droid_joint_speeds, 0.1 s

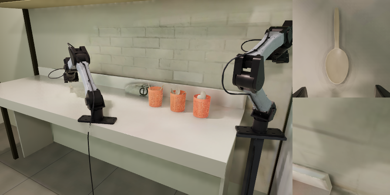R joints -42 40 66 -66 -35 -25, 193 -447 306, 85 -1 -53, -2 -100 -1, 98. L joints 42 136 103 -1 8 5, 496 815 74, 69 44 -57, 54 -84 0, 54. Camera -943 -29 478, 93 16 -33, 17 -99 -1

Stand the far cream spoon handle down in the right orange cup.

[0.00, 0.00, 0.00, 0.00, 0.00, 0.00, 0.00, 0.00, 0.34, 0.38, -0.02, 0.00, 0.00, 0.44]
